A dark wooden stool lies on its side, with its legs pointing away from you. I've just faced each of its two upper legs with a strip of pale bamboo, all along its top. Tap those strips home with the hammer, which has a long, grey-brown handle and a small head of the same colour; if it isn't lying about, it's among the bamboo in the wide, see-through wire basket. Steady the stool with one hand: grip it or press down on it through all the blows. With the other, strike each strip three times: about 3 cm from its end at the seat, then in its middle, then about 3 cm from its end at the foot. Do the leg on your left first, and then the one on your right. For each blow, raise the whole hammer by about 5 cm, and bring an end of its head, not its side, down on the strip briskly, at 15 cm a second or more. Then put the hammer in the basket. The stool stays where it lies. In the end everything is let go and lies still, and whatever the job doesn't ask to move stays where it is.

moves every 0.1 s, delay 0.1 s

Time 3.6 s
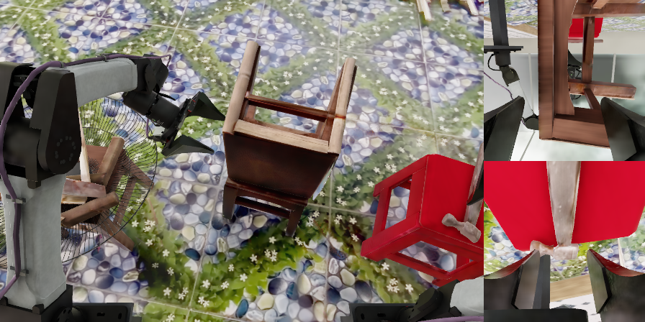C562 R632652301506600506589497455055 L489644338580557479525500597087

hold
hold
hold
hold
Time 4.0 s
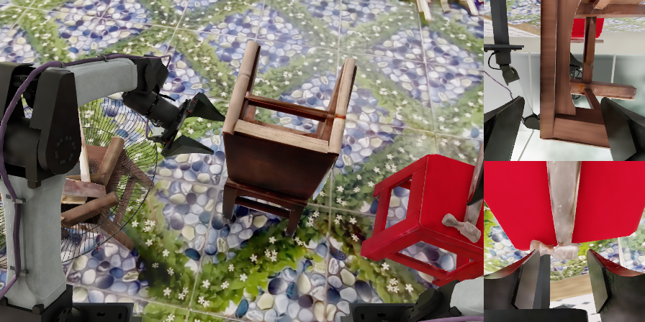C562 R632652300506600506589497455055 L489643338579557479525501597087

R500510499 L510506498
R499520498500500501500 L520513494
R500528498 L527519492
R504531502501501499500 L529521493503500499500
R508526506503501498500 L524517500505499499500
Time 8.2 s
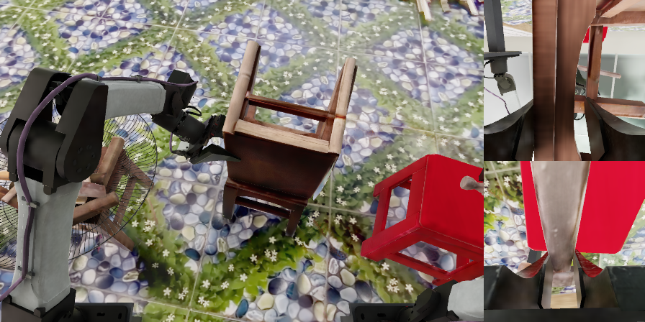C562 R630639314507597524598498482022 L503652333580556478526500597049

R468429555529465490490 L499503501
R467424558532465489490 L499503500
R467420561535464488490 L499503501
R464417561538464487490 L499503500
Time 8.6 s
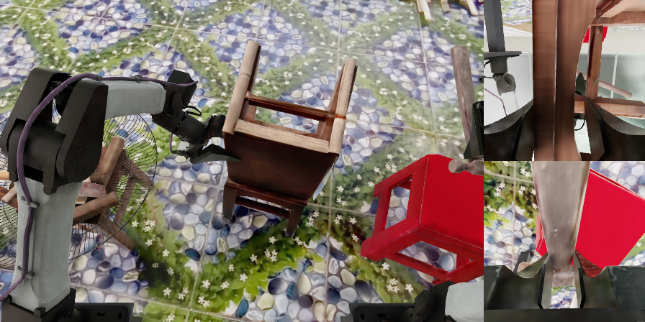C562 R619630326498592540598494518022 L503652333580556478526500597049

R461415561539464487490 L500503500
R456413558540464487490 L499503501
R452412556540464487490 L499503500
R448410552541464487490 L499503500
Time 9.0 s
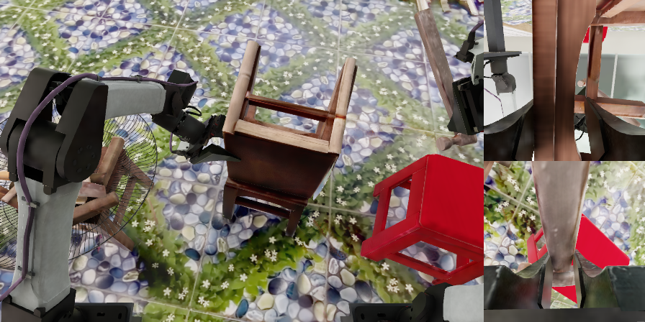C562 R608621338488582556587481546022 L503652333580556478526500597049

R444408549542463487490 L499503501
R440406544543463487490 L499503501
R436405540544463488490 L499503501
R431405534544463488490 L499503501
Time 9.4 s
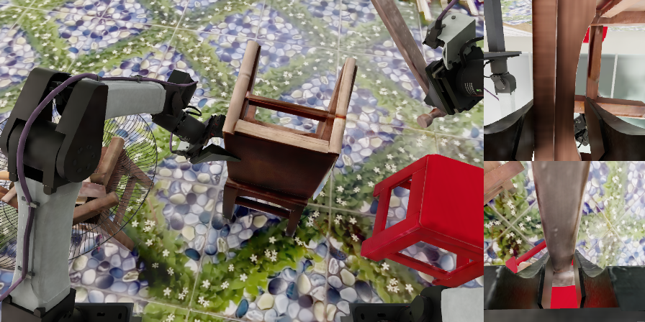C562 R593612349474571566565463566022 L503652333580556478526500597049

R427406528544463489490 L499503501
R422409521544463490490 L499503500
R419410516544463491490 L499503500
R416413509545463492490 L499503501
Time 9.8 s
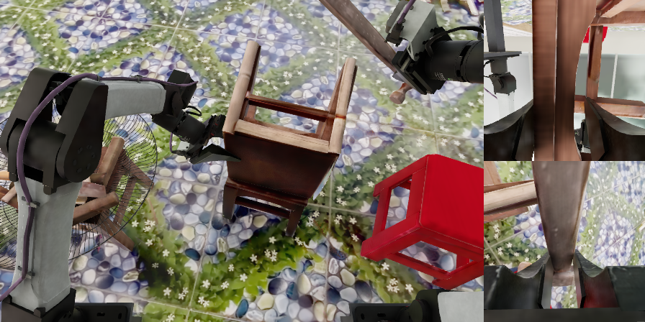C562 R573603356457560568537443573022 L503652333580556478526500597049

R413413504545463494490 L499503501
R411415496546463496490 L499503500
R409414491546463497490 L499503500
R410416484546464499490 L499503501
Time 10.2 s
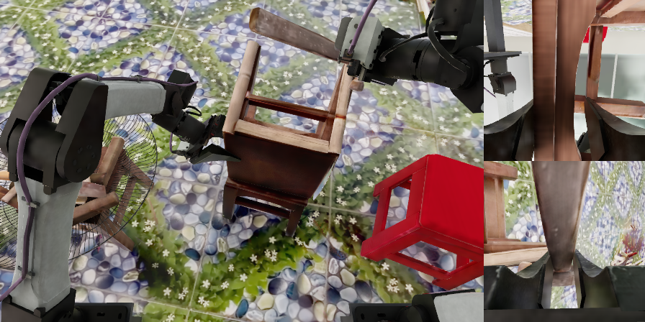C562 R548599358438551561507427568022 L503652333580556478526500597049

R410418479546465501490 L499503500
R412424473544466503490 L499503500
R414429468543467505490 L499503500
R417438463541469507490 L499503500
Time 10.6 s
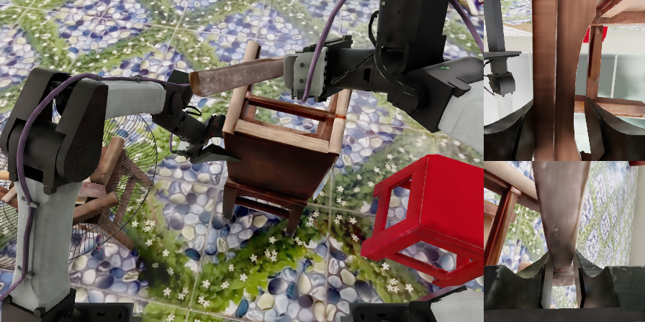C562 R521595351423542547483414549022 L503652333580556478526500597049

R419449460539470508490 L499503500
R429459462536473509490 L499503500
R438464465533476511490 L499503501
R452465473529481512490 L499503501
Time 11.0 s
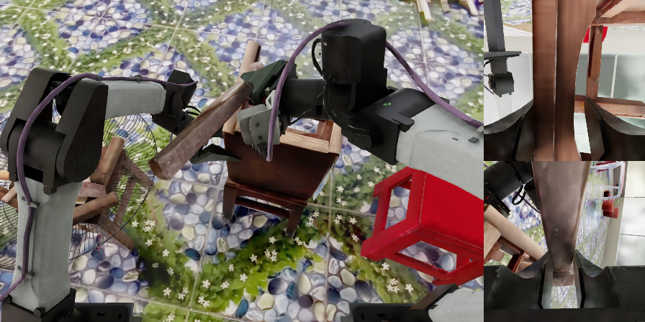C562 R499600339413537531471409528022 L503652333580556478526500597049

R461463478527485514490 L499503500
R471458486525488515490 L499503500
R478456491523491515490 L499503500
R483450494520493515490 L499503500
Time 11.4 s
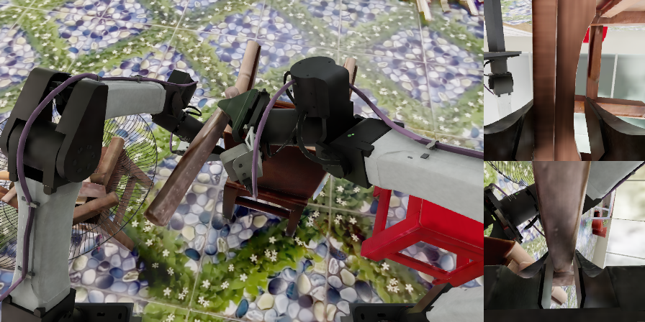C562 R492607335410535526469407518022 L503652333580556478526500597049

R486449494518494514490 L499503500
R486448494516494513490 L499503500
R487448495515494512490 L499503500
R487448495514494512490 L499503500
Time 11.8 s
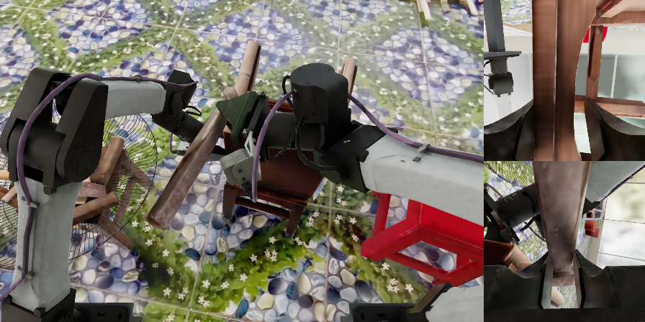C562 R492607335409533527470406515022 L503652333580556478526500597049

R487448495514494512490 L499503501
R488448496514495512490 L499503500
R491451498514496511490 L499503500
R494455501512498510490 L499503501
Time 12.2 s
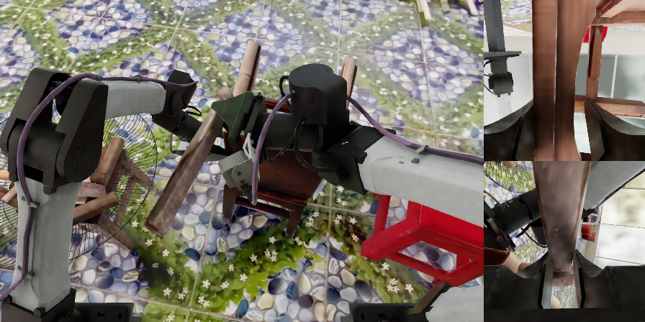C562 R489604333407529524473404511022 L503652333580556478526500597049

R497460502511499509490 L499503501
R499467502509500507490 L499503500
R500478501506500504490 L499503500
R501492502 L499503500
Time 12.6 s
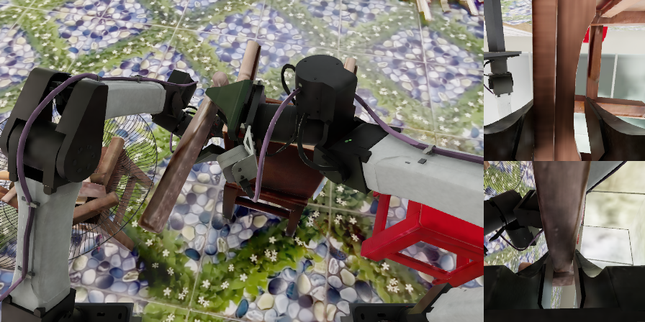C562 R488595333405520524480402502022 L503652333580556478526500597049

R501503502 L499503500
R502508502498501498490 L499503500
R502509502497501498490 L499503500
R502509501497501498490 L499503500
R501509501497501498490 L499503501
R501508501497501498490 L499503501
R501508501497501498490 L500503500
R501508501 L499503500
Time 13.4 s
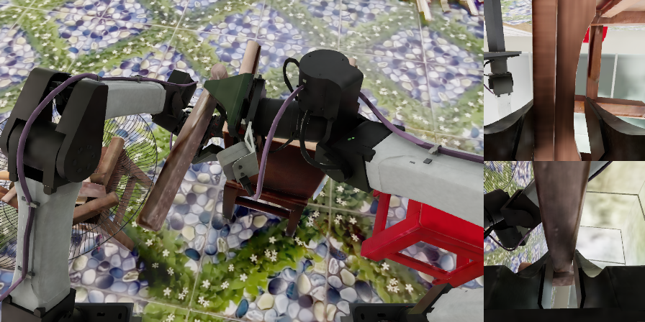C562 R488592333405518525481402500022 L503652333580556478526500597049

R501506501 L499503500
R501505501 L499503500
R501504502 L499503500
R500503501 L499503500
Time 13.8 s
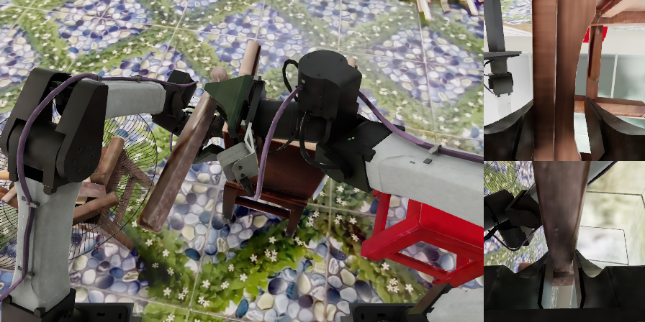C562 R488593333405520524480402501022 L503652333580556478526500597049

R500502501 L499503500
R500502501 L499503500
R501502502 L499503500
R500502501 L499503500
R500502500 L499503500
L499503501
L499503501
L499503500
L499503500
L499503500
R504499505 L499503500
R508497510 L499503500
R507497509 L499503500
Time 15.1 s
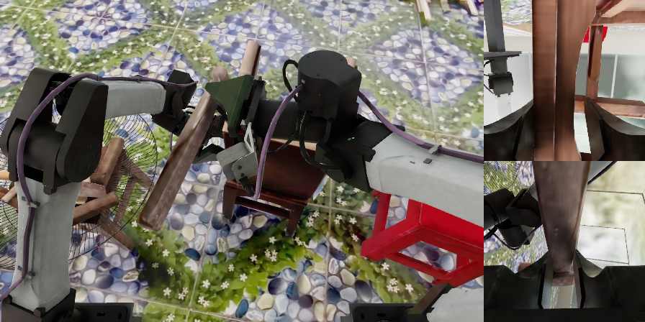C562 R489594333405520525480402502022 L503652333580556478526500597049

R505496507 L499503500
R500494503 L499503500
R497494500502497501490 L499503500
R497539500502497501490 L499503500
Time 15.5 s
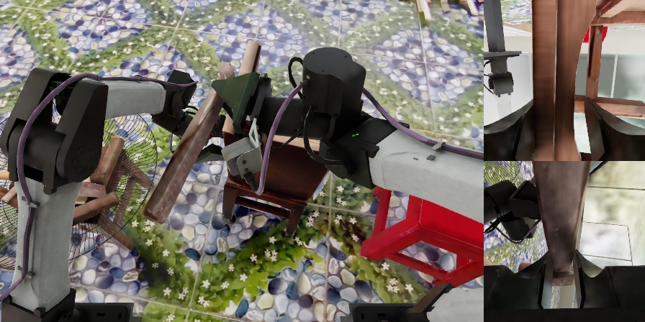C562 R491594335406521526479402503022 L503652333580556478526500597049

R498586500502498501490 L499503500
R500578499 L499503500
R504547497 L499503500
R509472507498502500490 L500503500
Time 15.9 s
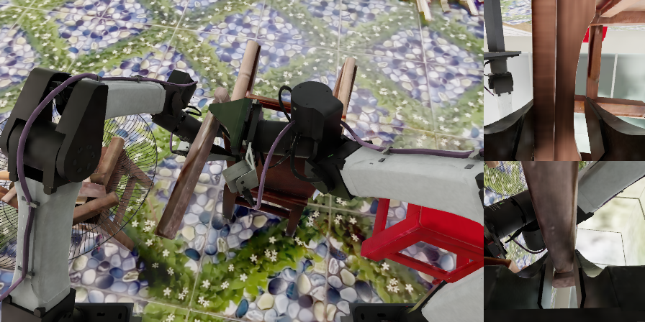C562 R488609335404517523481402497022 L503652333580555478526500597049

R512436516496503498490 L500502500
R518434539496503499490
R521442554
R520475547
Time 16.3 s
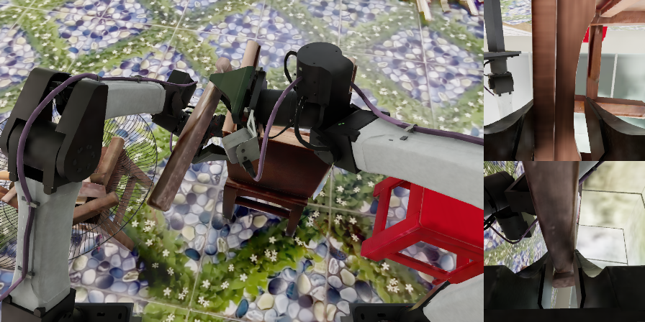C562 R491593345405517526482402498022 L503652333580555478526500597049

R514511536494498496490
R503532515491496494490
R498529502492496494490
R497515495496496497490
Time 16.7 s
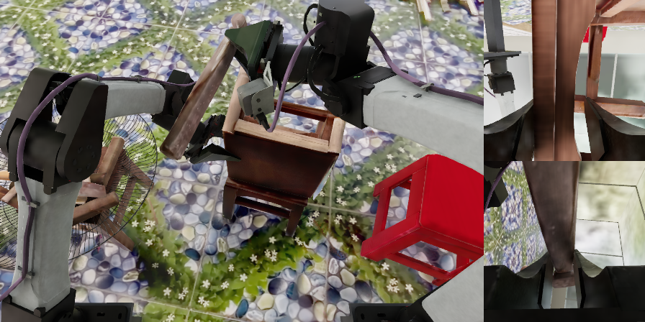C562 R496591358406519527481402502022 L503652333580555478526500597049

R498503496499497499490
R498500497
R499500498
R499500498
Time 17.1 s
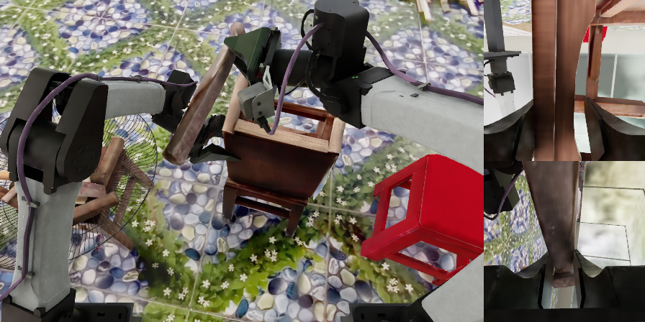C562 R495591357405519525481402502022 L503652333580555478526500597049

hold
hold
hold
hold
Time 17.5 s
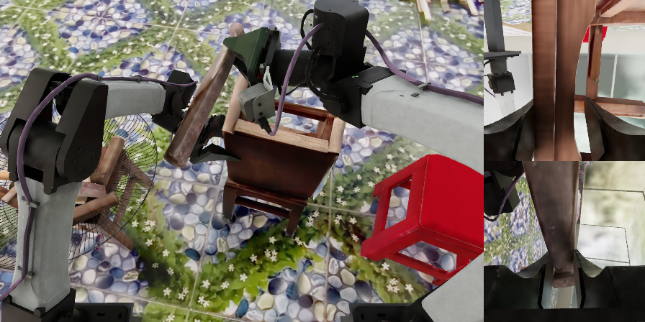C562 R495591357405519524480402502022 L503652333580555478526500597049

hold
R500544501
R500588501
R501580500
R502554498498501498490
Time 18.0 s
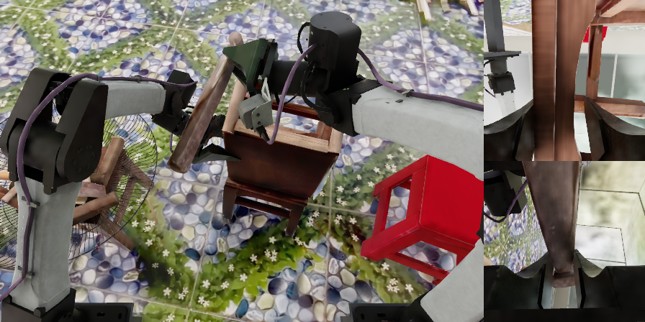C562 R494607357404519523481402499023 L503652333581555479526500597049

R506475506
R509439514495503499490
R515438536496503499490 L500501498
R521444551
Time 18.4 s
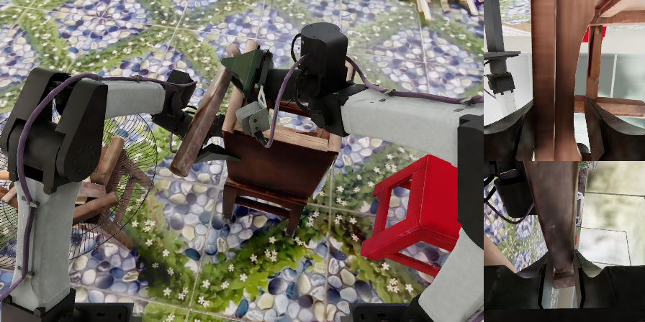C562 R494601361405520523480402500022 L503652334581555479526500597049

R522472546
R516509538493500497490
R505537519487499495490
R499537505488498496490
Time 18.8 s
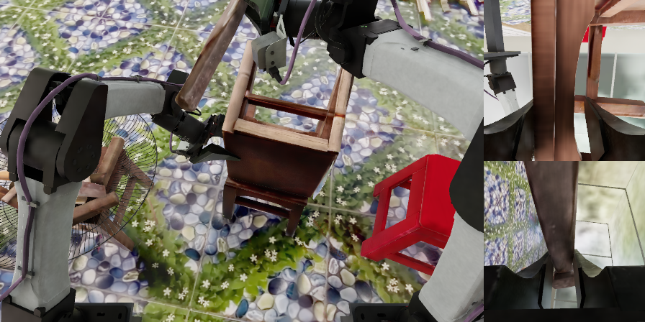C562 R501584378405516527482402495022 L503652334581555479526500597049

R498522497492498497490
R498508496497499499490
R498504496
R499503497
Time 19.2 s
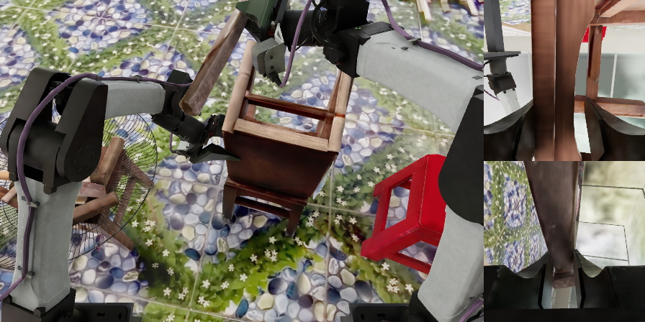C562 R500589378405519525480402501022 L503652334581555479526500597049

R499545497
R499588497
R499579498
R499550500
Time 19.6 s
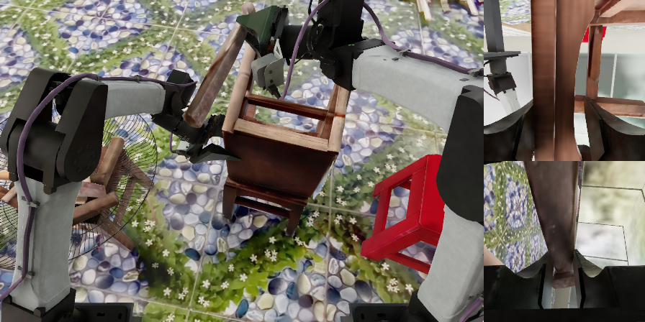C562 R500600377405519525480402500022 L502652334581555479525500597049

R503464497 L500501498
R508416491496502500490 L501500497
R520409473497504501490 L501500497
R534409454501506503490 L501501497
